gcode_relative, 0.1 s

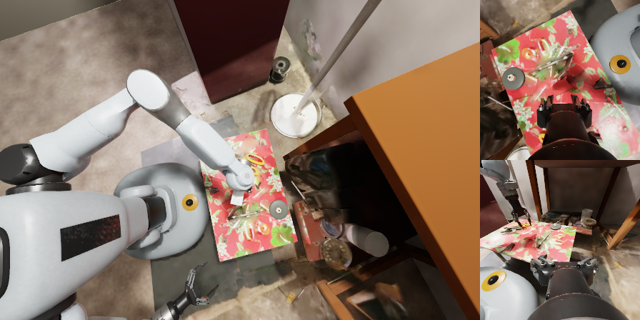R 300 -317 135, 78 23 -59, 29 -96 0, 102. L 508 5 71, -1 -18 -98, -91 41 -7, 57. Camera 504 40 888, 4 14 -99, 97 -23 0

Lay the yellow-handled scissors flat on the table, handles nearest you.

T2 G91 G1 X3.4 Y9.5 Z1.2 A0.3 B0.7 C4.0 S58.2
